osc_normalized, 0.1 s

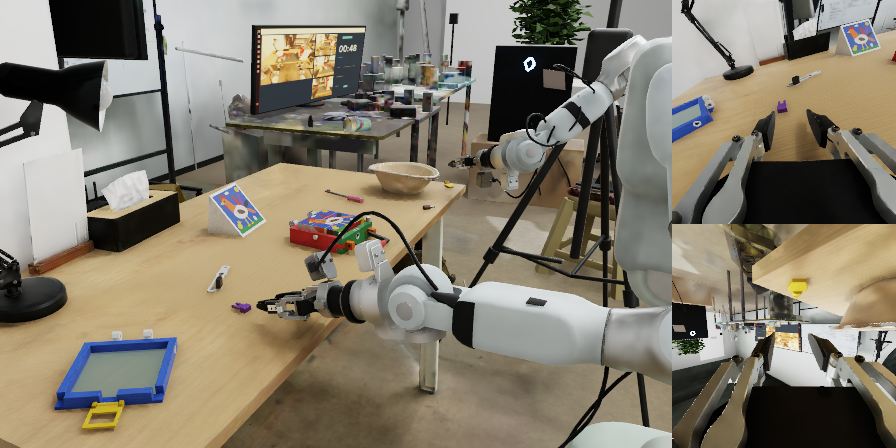R 496 -564 79, 73 -62 -30, 65 76 0, 49. L 597 361 24, 95 -13 -29, -17 -98 -11, 43. Camera 121 1120 484, 40 -86 -33, -91 -42 0

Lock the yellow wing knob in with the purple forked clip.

[0.004, 0.006, 0.003, 0.000, 0.000, 0.000, 0.02, 0.001, 0.018, -0.008, -0.041, -0.004, 0.007, 0.11]
